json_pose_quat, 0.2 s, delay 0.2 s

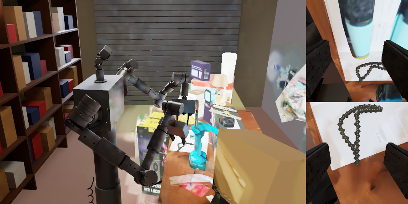R 447 32 73, 23 45 -87, 90 -44 1, 61. L 461 234 78, -4 -30 -95, 99 -13 0, 56. Base. Head 12 42. Camera 474 -1288 781, -12 93 -34, 99 13 0
{"right": {"position": [0.447, 0.032, 0.073], "rotation": [0.135, -0.820, -0.510, -0.222], "gripper": 0.061}, "left": {"position": [0.461, 0.234, 0.078], "rotation": [0.100, 0.743, 0.652, -0.115], "gripper": 0.056}, "base": [0.000, 0.000, 0.000], "head": [0.210, 0.734]}

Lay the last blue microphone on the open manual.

{"right": {"rotation": [0.135, -0.820, -0.509, -0.222], "gripper": 0.060}, "left": {"position": [0.461, 0.235, 0.115], "rotation": [0.106, 0.764, 0.628, -0.108]}, "head": [0.209, 0.733]}
